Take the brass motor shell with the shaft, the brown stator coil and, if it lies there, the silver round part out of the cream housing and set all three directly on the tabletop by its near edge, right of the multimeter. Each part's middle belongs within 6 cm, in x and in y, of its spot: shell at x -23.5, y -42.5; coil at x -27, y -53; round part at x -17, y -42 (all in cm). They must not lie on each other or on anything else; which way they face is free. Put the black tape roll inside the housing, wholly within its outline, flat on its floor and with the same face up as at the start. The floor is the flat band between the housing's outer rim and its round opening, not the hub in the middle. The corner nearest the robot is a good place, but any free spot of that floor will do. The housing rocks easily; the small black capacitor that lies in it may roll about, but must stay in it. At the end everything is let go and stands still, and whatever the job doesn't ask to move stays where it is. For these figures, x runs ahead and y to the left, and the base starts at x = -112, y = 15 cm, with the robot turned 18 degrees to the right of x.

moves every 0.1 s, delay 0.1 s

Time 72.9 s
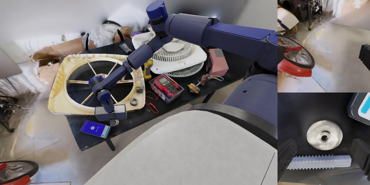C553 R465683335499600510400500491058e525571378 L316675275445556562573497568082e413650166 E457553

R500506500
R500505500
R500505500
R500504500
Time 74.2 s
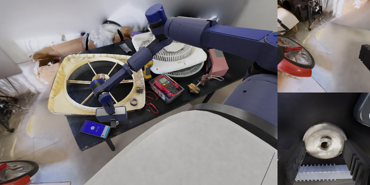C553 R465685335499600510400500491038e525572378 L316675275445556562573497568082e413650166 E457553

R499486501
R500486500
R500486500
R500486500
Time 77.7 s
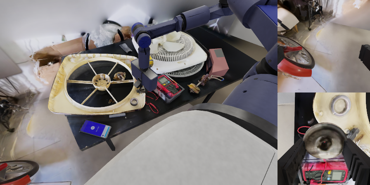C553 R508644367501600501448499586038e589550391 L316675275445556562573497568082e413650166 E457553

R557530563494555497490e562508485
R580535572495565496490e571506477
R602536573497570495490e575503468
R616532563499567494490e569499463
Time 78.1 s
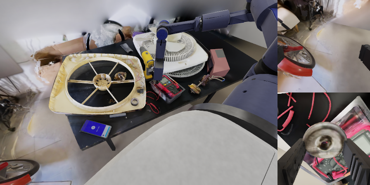C553 R534656392503600493527506596038e611552384 L316675276445556562573497568082e413650166 E457553

R619525550500560494490e559495462
R600516533501546494490e542493468
R564508516502527496490e525495479
R525502505501510499490e510498491
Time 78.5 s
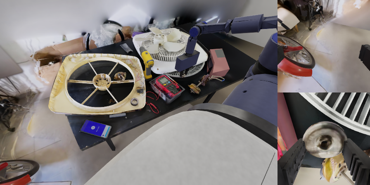C553 R579666411505599491588500547038e633550371 L316675276445556562573497568082e413650166 E457553

R504500501
hold
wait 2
R500506500
R500512500
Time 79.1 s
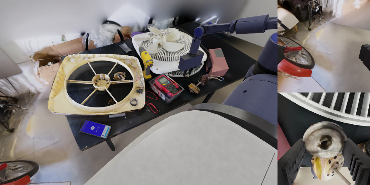C553 R582666412504600491590500543038e635550369 L316675276445556562573497568082e413650166 E457553

R500514500
R500514500
R500514500
R500514500
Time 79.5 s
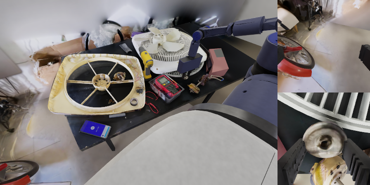C553 R582672412504600491591500542038e633551371 L316675276445556562573497568082e413650166 E457553

R500514500
R499512499
R500511500
R501513501
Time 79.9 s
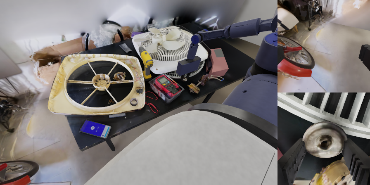C553 R581676412503599490591501541038e631552372 L316675276445556562573497568082e413650166 E457553

R500515501
R500515501
R500500500500500500490 B500500500
R500500500500500500490
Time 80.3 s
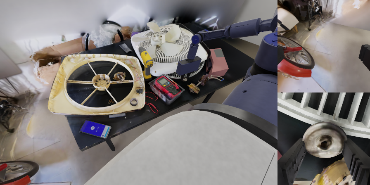C553 R581676412503599490592501538038e631552372 L316674276445556562573497568082e413650166 E457553

R498499501
R498499498
R500497498
hold
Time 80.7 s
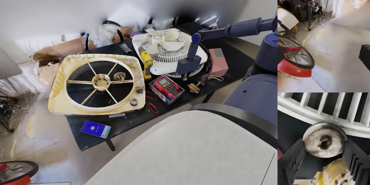C553 R581675412502600490592501538038e632552372 L316674276445556562573497568082e413650166 E457553

hold
hold
hold
hold
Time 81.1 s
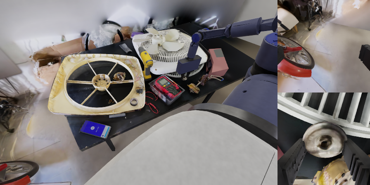C553 R581674413502600491592501538038e632552372 L316674276445556562573497568082e413650166 E457553

hold
R500498497502498500540
R499496494504497501540
R498497493504497501538
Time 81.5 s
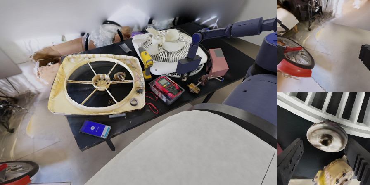C553 R580674412502600493592501540052e633551371 L316674276445556562573497568082e413650166 E457553

R499499492504497500521
R498500492502498500505
R497502492
R498505493
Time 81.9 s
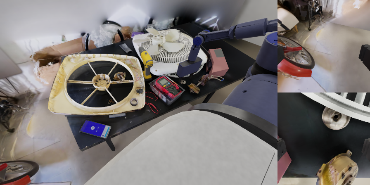C553 R580674407502600496590500543081e635550369 L316674276445556562573497568082e413650166 E457553

R499507494
R499508496
R499509498
R500511499
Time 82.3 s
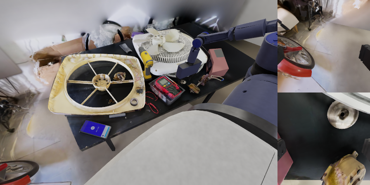C553 R579676406502600496590500543082e635550369 L316674276445556562573497568082e413650166 E457553

R501514500
R501514500
R500509499
R500506499
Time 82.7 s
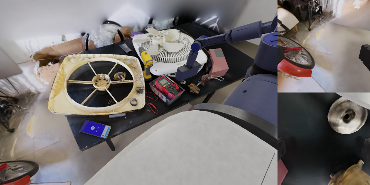C553 R579681406502600497590500543082e633552371 L316674276445556562573497568082e413650166 E457553

R500506500
R500505500
R500504500
R500502500500500500472
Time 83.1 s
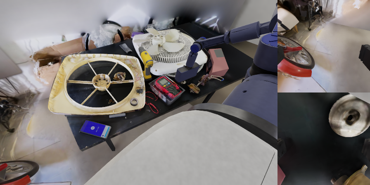C553 R579684406502600497590500543082e632552372 L316674276445556562573497568082e413650166 E457553

R500501499500500500472
R500501499500500500485
hold
hold
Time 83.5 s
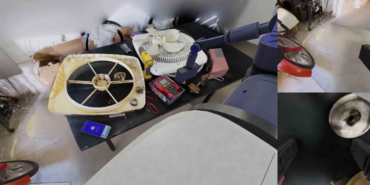C553 R579684406502600497590500543057e631552372 L316674276445556562573497568082e413650166 E457553

hold
hold
R500494500
R501488500
R501486500
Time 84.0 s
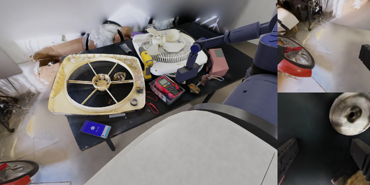C553 R579683405502600496590500543056e632552372 L316674276445556562573497568082e413650166 E457553

R500486501
R500487500
R500486500
R500486501
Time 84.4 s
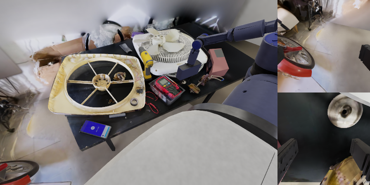C553 R579677405502600496590500543056e635551370 L316674276445556562573497568082e413650166 E457553

R500488501
R500488500500500500526
R500487500500500500526
R500486501500500500514
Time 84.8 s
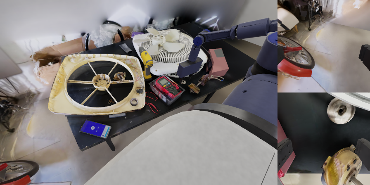C553 R579671405502600496590500543074e637549367 L316674276445556562573497568082e413650166 E457553

R500486500
R500487500
R501492501
R500498501
